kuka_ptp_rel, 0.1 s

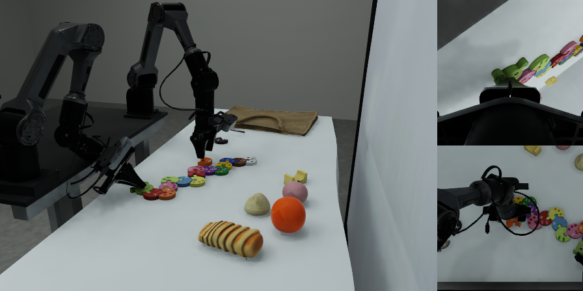R joints 77 134 -14 54 -66 69, 186 -120 23, 76 22 -61, 21 80 56, 0. L joints -32 121 -62 1 37 -28, 289 120 41, -1 1 -100, 7 100 1, 62. Camera 627 -930 459, -25 91 -34, 96 27 0

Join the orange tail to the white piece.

L: PTP_REL {A1 -0.02, A2 0.56, A3 -0.22, A4 -0.09, A5 -0.19, A6 0.05}
L: GRIP(62.1)
